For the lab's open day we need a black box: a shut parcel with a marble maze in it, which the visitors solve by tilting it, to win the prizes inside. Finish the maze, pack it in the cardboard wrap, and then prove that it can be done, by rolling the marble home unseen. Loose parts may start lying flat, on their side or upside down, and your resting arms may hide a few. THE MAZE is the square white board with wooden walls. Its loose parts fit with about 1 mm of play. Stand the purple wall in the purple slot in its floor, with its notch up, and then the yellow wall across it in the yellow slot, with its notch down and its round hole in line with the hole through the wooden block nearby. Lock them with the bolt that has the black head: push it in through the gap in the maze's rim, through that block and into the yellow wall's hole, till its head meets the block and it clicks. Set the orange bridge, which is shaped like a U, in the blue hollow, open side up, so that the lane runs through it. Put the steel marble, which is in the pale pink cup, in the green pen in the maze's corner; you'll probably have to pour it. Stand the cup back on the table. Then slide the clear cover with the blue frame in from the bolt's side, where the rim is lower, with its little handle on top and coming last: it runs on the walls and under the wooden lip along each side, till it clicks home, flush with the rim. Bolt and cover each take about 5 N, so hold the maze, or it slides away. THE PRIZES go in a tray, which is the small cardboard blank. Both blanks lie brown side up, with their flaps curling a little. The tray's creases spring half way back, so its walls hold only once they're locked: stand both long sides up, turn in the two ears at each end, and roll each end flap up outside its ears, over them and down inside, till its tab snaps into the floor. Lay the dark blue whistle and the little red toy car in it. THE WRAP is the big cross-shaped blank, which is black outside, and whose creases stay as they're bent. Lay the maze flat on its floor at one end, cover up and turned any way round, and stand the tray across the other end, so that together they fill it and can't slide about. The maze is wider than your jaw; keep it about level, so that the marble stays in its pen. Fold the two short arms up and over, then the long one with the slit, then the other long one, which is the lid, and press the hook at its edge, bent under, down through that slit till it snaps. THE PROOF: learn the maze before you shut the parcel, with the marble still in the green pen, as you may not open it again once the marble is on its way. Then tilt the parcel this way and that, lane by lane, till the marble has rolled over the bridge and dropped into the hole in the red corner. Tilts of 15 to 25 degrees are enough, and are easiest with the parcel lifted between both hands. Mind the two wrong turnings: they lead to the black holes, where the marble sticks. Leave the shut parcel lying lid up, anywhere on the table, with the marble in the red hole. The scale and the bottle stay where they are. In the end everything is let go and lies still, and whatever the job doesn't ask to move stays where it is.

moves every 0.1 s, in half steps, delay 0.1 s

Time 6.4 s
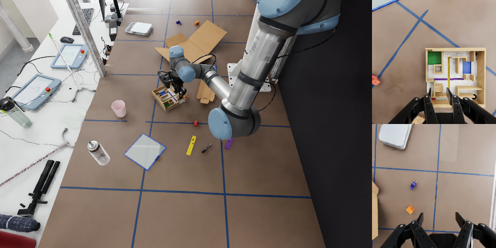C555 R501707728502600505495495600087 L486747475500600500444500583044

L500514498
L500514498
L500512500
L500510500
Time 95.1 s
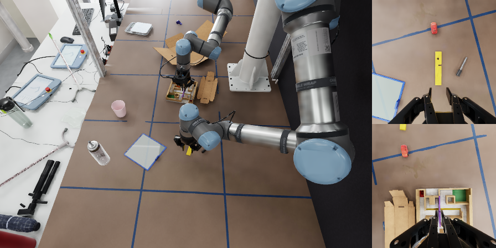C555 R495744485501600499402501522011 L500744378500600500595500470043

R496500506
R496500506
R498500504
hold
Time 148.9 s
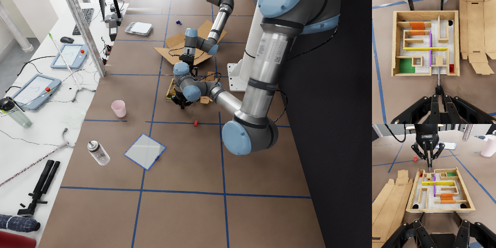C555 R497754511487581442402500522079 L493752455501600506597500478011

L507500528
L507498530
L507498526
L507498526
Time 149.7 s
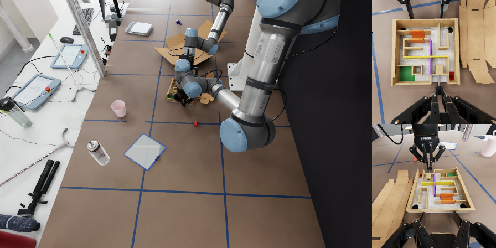C555 R497754511487581442402500522079 L494752461501600505597500478011

L505498522
L505498520
L505500516
L505500514
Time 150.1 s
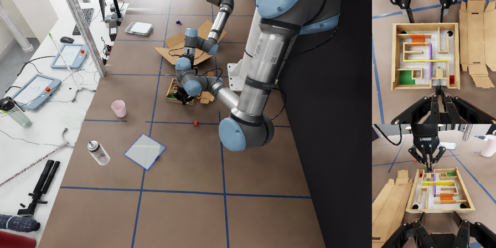C555 R497754511487581442402500522079 L495752464501600505597500478011

L502500512
L502500512
L502500512
L502500512
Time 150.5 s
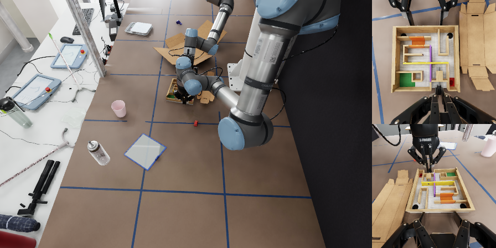C555 R497754511487581442402500522079 L495752465501600506597500478011

L502500510
L502500510
L502500508
L502500508
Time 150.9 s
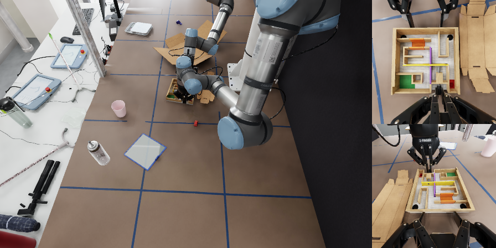C555 R497754511487581442402500522079 L496752466501600506597500478011

L502500508
L502500506
L502500508
L502500508
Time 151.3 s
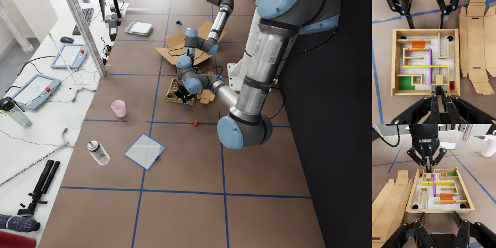C555 R497754511487581442402500522079 L496752467501600506597500478011

L502500508
L502500506
L502498508
L502498508
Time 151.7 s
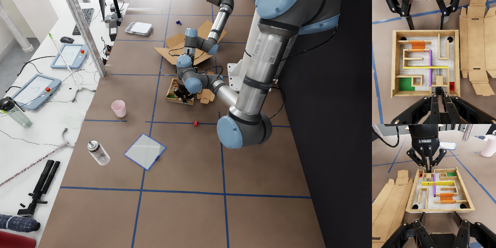C555 R497754511487581442402500522079 L496752468501600505597500478011

L502498508
L502498508
L502498508
L502498508
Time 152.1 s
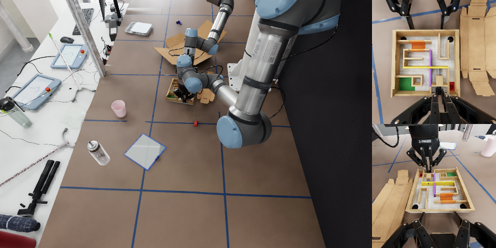C555 R497754511487581442402500522079 L496752468501600505598500478011

L502498508
L502498506
L502498506
L502498506
L502498506
L502498506
L502498506
L502498506
L502498506
L502498506502500500514
L502498506502500500506
L502498506502500500506
L502498506502500500506
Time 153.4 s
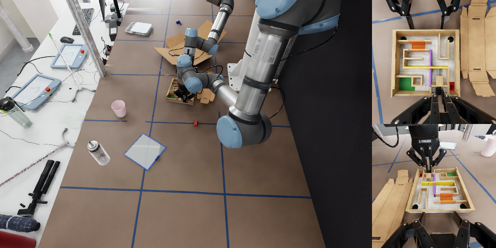C555 R497755511487581442402500522080 L496752468501600505598500478013

L500498504
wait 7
L500488500
L500476500
L500464500
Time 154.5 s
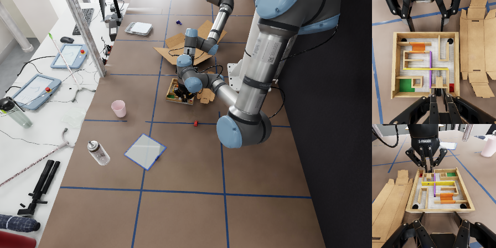C555 R497754511487581442402500522079 L496752469501600506598500478018

L502458498
L502454498
L502458498
L502458498
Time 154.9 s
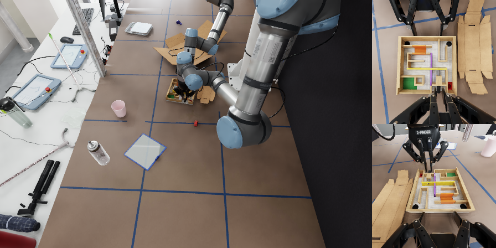C555 R497754511487581442402500522079 L496747469501600506598500478018

L502456498
L502454498
L502452498
L502452498
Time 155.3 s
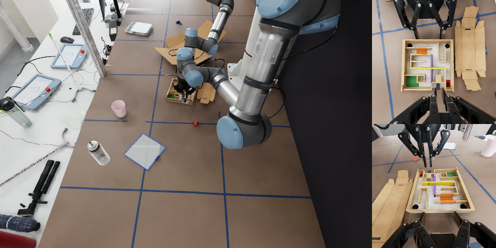C555 R497754511487581442402500522079 L496742469501600506598500478018

L502458498
L500470498
L500482498
L500490498
